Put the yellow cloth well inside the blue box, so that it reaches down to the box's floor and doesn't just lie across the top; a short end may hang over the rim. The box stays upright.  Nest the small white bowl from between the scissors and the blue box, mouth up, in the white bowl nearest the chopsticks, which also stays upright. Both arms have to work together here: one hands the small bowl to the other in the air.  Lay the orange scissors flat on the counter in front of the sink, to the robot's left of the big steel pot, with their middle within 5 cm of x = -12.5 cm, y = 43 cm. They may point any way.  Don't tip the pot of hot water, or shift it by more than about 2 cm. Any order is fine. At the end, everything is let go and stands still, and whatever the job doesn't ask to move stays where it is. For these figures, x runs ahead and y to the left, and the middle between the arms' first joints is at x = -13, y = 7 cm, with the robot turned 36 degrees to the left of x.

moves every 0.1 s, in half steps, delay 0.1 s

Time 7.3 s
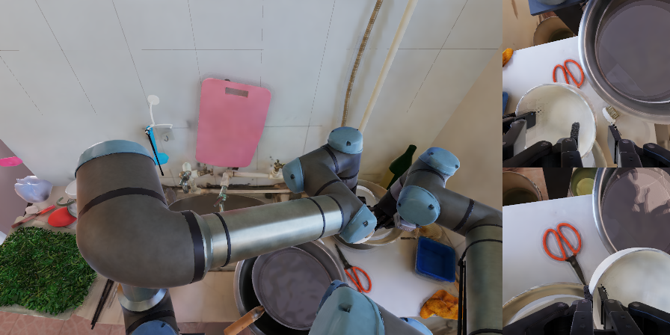C546 R593678356481598503403481517009 L569671360519598497403519518034

L508540499
L504524499498500500466
L502514500498500500466
L500504500500500500467
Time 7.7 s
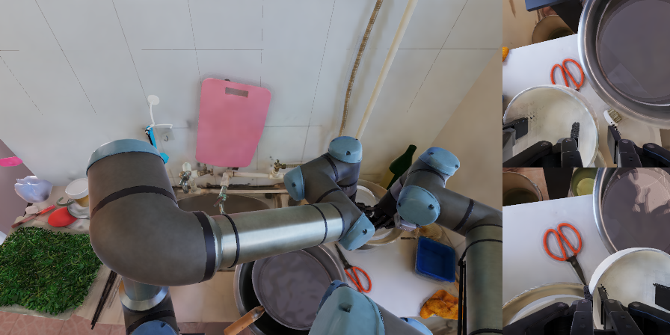C546 R593678356482598503403481517009 L570677359519598497403519518026

L498502500500500500483
R496500499 L502500500500500500491
L502500500500500500491
L502500500500500500491
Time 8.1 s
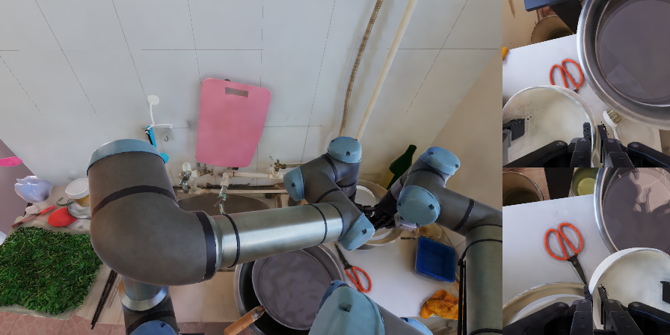C546 R593678356482598503403482517009 L570678360518598496403518517010

hold
hold
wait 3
R496498501500500502526
R496498501500500502526
